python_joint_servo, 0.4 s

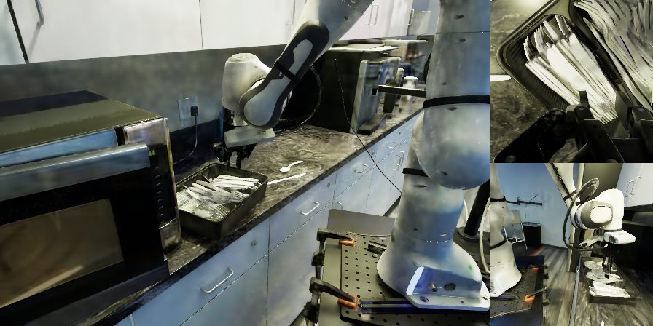R joints -6 2 -13 -141 -18 155 47, 501 -182 121, 16 -19 -97, 78 62 0, 32. Camera 224 615 513, 26 -87 -41, -96 -28 -1
arm.servo_j([-0.106, 0.039, -0.225, -2.458, -0.322, 2.698, 0.827])
arm.gripper.move(0.032)

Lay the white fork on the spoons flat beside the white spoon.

arm.servo_j([-0.050, 0.047, -0.157, -2.461, -0.314, 2.747, 0.686])
